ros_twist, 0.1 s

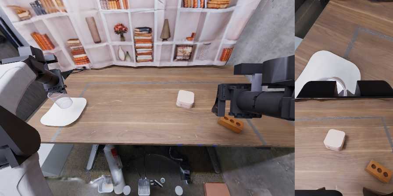R 335 -252 216, 73 -1 -68, -2 -100 -1, 74. L 505 465 152, 58 25 -77, 39 -92 0, 4. Camera 89 22 545, 69 2 -72, 1 -100 -1

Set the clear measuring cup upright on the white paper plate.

right_twist: {linear: {x: 0.000, y: 0.000, z: 0.000}, angular: {x: 0.00, y: 0.00, z: 0.00}}
right_gripper: {position: 0.074}
left_twist: {linear: {x: 0.002, y: 0.037, z: -0.053}, angular: {x: 0.01, y: -0.07, z: 0.06}}
left_gripper: {position: 0.000}
